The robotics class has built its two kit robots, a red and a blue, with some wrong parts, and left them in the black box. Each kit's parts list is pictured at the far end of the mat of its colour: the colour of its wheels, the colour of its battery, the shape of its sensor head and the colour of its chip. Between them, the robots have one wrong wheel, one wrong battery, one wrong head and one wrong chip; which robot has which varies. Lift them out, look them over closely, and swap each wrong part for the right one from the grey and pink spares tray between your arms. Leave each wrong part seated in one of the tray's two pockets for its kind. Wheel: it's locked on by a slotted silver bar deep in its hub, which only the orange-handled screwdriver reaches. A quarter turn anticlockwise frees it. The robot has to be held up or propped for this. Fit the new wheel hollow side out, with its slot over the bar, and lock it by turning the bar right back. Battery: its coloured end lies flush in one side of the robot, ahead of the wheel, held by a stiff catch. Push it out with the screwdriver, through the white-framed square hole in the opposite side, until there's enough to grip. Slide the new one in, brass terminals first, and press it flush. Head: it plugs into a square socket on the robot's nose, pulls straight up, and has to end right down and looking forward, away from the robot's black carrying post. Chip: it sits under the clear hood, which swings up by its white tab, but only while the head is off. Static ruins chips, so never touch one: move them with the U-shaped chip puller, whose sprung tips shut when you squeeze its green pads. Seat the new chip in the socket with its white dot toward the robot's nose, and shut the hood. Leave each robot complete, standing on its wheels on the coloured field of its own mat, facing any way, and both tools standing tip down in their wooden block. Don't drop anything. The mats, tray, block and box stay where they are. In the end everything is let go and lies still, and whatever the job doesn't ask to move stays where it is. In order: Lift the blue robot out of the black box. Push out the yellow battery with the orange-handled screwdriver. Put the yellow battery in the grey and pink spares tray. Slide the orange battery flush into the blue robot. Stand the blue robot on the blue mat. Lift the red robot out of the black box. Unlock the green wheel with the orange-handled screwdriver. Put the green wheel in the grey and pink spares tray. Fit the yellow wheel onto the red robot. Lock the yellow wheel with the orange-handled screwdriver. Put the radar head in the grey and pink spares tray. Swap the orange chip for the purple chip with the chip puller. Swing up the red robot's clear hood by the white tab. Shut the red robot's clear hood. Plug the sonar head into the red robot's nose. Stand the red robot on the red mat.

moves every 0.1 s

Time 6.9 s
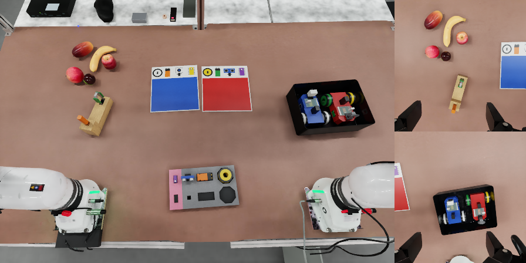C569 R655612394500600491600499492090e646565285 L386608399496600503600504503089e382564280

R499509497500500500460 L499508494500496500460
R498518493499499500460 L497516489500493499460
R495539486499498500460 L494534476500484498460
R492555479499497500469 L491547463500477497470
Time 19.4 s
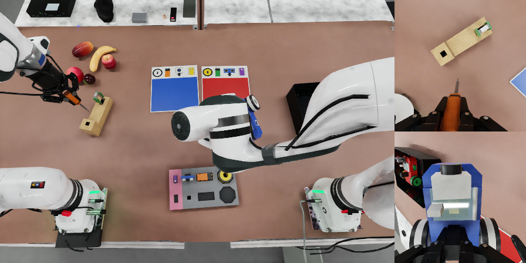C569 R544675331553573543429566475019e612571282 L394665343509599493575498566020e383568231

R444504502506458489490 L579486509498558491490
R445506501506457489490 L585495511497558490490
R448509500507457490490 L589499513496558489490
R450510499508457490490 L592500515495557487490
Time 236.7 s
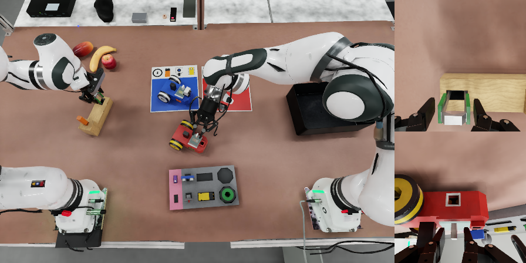C569 R504717326462558428588500453030e601600317 L383717376501600499475500403057e380567292

L499497498
L499498498
L500498498
L500498498
L500498498
L500498498
L500498498
R501499500500499500470 L500498498501500500479
R501499501500499500470 L501498498501500500479
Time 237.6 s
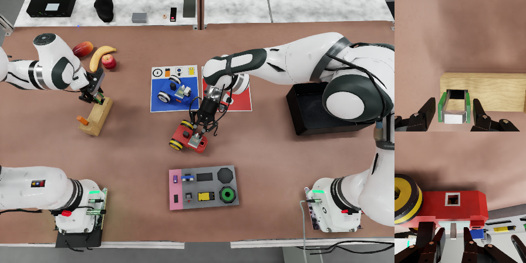C569 R504717326462557428588500453022e601600317 L383717376501600500475500403048e380567292

R501499501500499500471 L501498498501500500480
R501500501501500500487 L501498497
R501500501501500500492 L501499497
R501500501501500500492 L501499498
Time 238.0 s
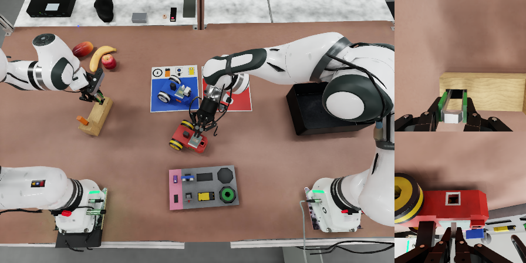C569 R504717326462557428588500453009e601600317 L383716375500600500475500403037e380567291

R501500501501500500492
hold
R501498501506500497492
R500495501511500494492
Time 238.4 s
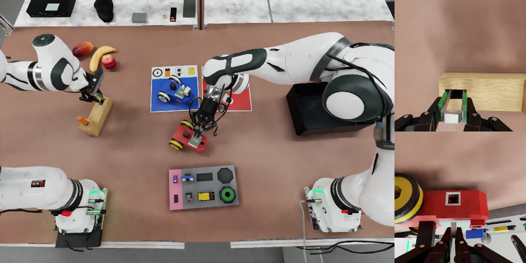C569 R504717326462558428589500453009e600599316 L383716375500600500475501403037e380567290

R499492500519500490492
R499489499524500486492
R500487495528501484492
R502486492529502484492
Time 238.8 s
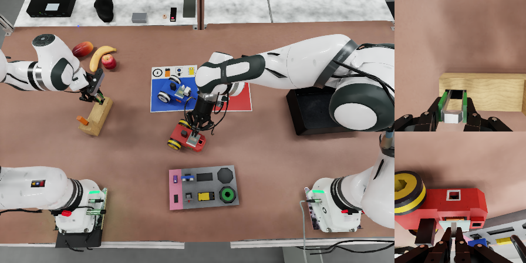C569 R501715326471575441590500455009e598593309 L383716375500600500475501403037e380567290

R504486490528502485492
R506487489527502486492
R507488488527502486492
R507489488526502487492
